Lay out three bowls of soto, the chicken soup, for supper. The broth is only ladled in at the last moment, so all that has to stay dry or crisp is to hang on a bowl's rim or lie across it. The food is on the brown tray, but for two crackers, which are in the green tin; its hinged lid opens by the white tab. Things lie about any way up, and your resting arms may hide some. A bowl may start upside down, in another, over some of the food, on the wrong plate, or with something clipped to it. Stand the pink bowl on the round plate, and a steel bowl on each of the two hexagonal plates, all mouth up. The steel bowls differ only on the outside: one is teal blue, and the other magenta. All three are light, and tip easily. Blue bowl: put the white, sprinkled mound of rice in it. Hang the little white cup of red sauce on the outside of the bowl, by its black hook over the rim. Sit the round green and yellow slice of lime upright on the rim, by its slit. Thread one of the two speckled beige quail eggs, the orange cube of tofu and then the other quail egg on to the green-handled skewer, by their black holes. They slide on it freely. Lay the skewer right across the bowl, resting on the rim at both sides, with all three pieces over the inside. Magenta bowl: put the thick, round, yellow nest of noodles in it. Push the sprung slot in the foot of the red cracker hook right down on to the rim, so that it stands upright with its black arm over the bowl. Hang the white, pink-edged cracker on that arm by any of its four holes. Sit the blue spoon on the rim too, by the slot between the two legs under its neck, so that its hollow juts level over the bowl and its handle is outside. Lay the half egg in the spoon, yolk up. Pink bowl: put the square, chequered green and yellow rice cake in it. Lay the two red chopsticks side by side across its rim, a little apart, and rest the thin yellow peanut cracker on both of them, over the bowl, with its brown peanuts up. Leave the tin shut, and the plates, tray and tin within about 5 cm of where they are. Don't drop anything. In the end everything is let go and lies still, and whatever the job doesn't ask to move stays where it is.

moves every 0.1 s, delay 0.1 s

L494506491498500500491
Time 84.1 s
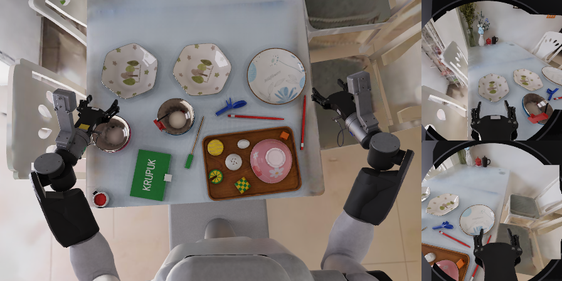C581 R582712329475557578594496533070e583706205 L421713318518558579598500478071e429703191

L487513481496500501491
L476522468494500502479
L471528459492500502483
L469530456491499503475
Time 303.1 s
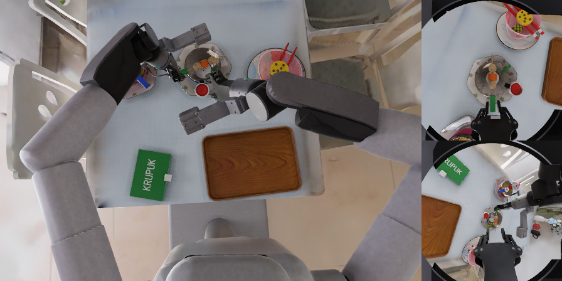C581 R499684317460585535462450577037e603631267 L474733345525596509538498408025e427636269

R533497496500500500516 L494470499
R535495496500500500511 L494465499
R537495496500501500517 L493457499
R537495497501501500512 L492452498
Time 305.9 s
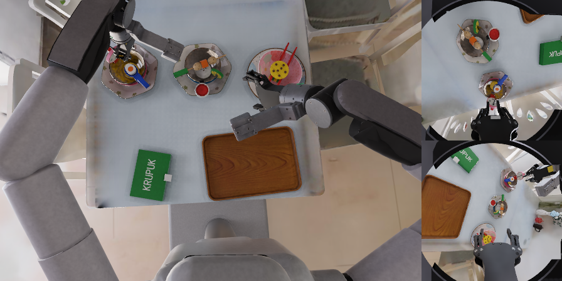C581 R524682313460585535462450578070e620632251 L435707351481597514457504410021e427619267

L475523503500517511500
L483523502500510506500e494518501
L489524501499504503500e494523502
L495525501
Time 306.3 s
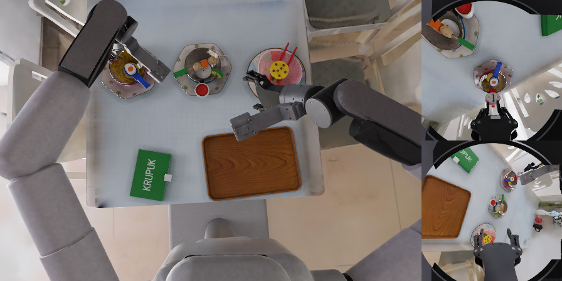C581 R524682313460585535462450578070e620632251 L427715353472594518442499418021e426623268

L496522502
L498513501
L499505500
hold
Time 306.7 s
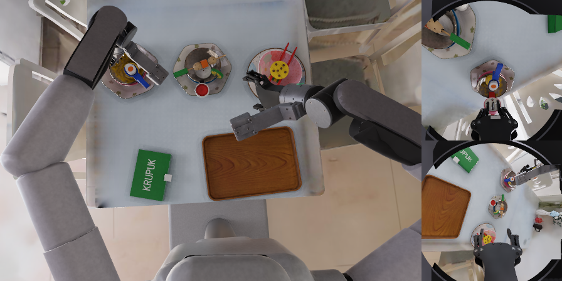C581 R524682313460585535462450578070e620632251 L426720354473595518442499418021e426628268

hold
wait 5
L497501502
L494501505
L493500505
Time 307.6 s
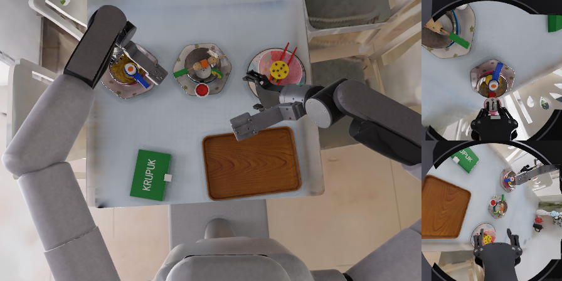C581 R524682313460585535462450578070e620632251 L425721355473595518442499419021e427629269

L495500504
L496499503
L496499503
L496499503e499507500
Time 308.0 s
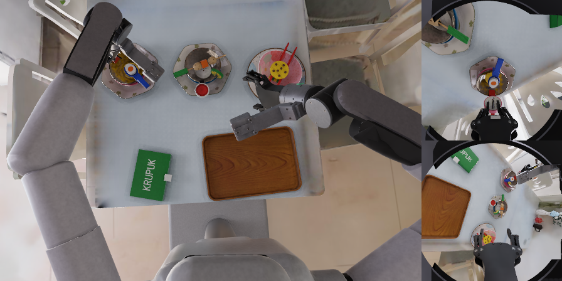C581 R524682313460585535462450578070e620632251 L423720356473595518442499418021e428631269

L496499503e499507500
L497500502
L495499502
L497499501
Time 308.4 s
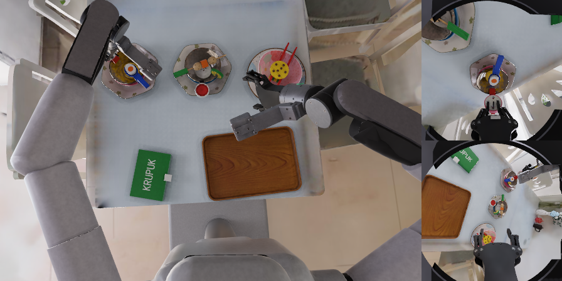C581 R524682313460585535462450578070e620632251 L421720358473595518442499418021e428632269

hold
hold
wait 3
L500500501
L499500501
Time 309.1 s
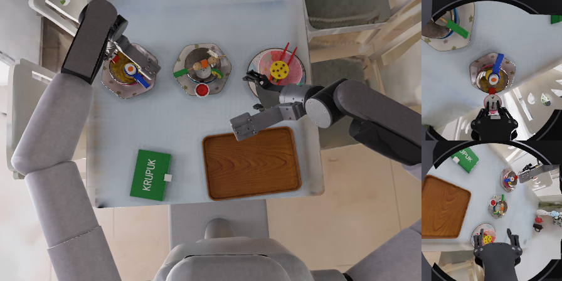C581 R524682313460585535462450578070e620632251 L421720358473595518442499418021e428632269

L500501500
L501501499
L501500499
L502500499
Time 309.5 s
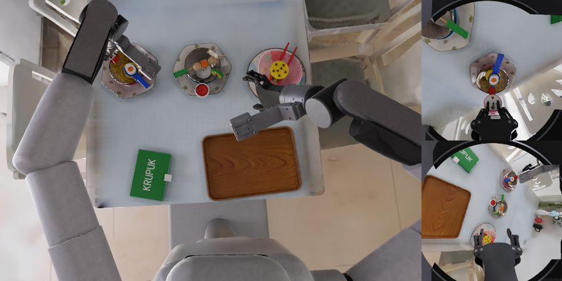C581 R524682313460585535462450578070e620632251 L422720358473595518442498419021e428632269

L502498498
L503495497
L505489496
L506484496
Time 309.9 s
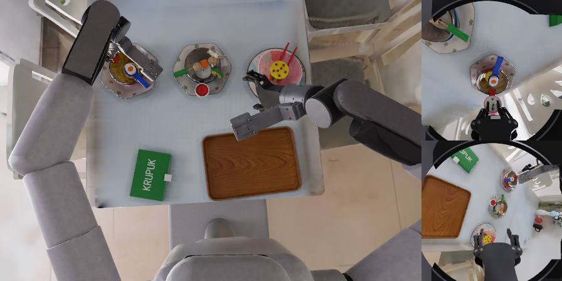C581 R524682313460585535462450578070e620632251 L423719356473595517442498419021e427630269

L509471495
L510460494
L512451494501500499533
L513448493501500499533
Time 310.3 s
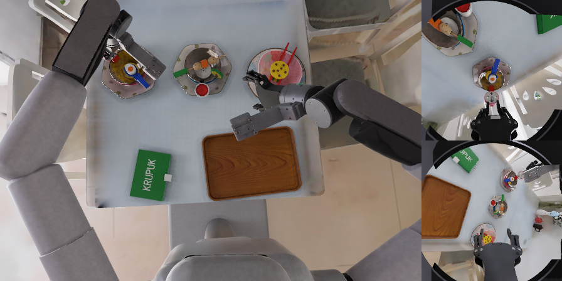C581 R524682313460585535462450578070e620632251 L427705353473595517442498418032e424622266

L510457495501500500539
L508468497501500500522
L504484498501500500511
L501494500e502492498
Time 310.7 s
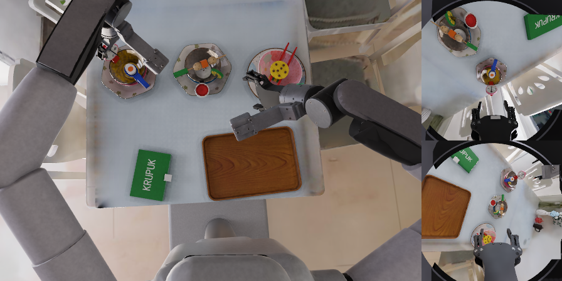C581 R524682313460585535462450578070e620632251 L431692351473595517442498419070e423615264

Le503494499
L497498501
hold
hold
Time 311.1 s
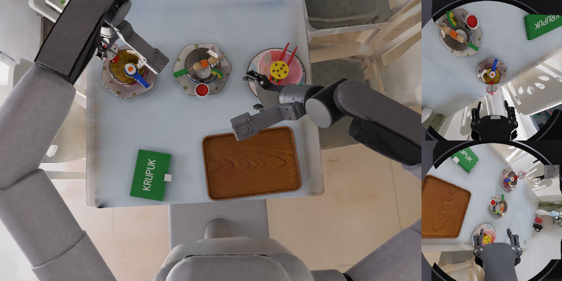C581 R524682313460585535462450578070e620632251 L431692351473595518442499419070e423613264

hold
hold
hold
hold
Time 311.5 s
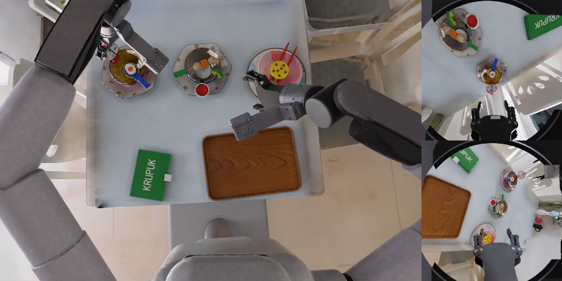C581 R524682313460585535462450578070e620632251 L431692351473595518442499418070e423613264

hold
hold
hold
hold
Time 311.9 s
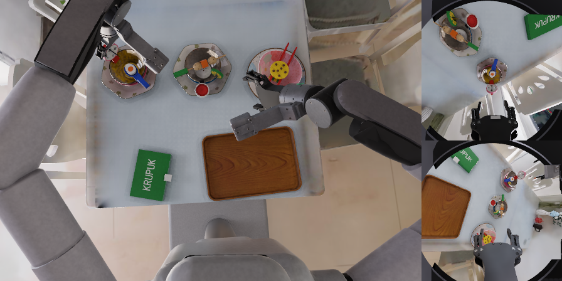C581 R524682313460585535462450578070e620632251 L430692351473595518442499418070e423613264

hold
hold
hold
hold
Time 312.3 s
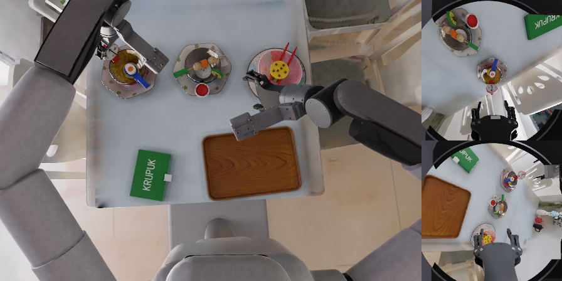C581 R524682313460585535462450578070e620632251 L430692351473595518442499418070e423613264

done
